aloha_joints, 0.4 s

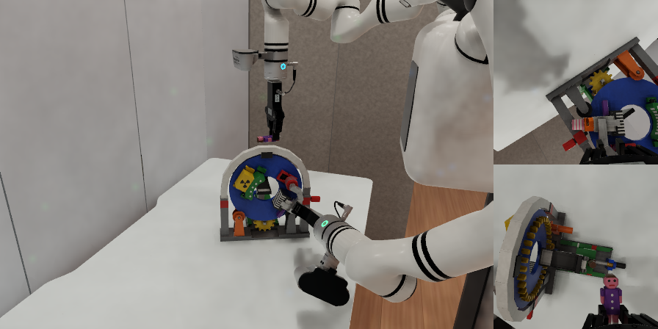R joints 72 83 63 70 76 -102 193, 374 -159 223, -2 1 -100, 56 -83 -2, 21. L joints 11 -105 -48 -70 -152 44 -183, 253 26 121, 51 -84 -21, 78 35 51, 20. Camera 117 763 515, 32 -88 -37, -94 -34 0
[0.190, -1.824, -0.836, -1.229, -2.652, 0.769, -3.194, 0.32, 1.258, 1.447, 1.100, 1.215, 1.324, -1.775, 3.366, 0.33]

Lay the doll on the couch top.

[0.190, -1.824, -0.836, -1.229, -2.652, 0.769, -3.194, 0.31, 1.254, 1.483, 1.058, 1.214, 1.313, -1.720, 3.083, 0.00]
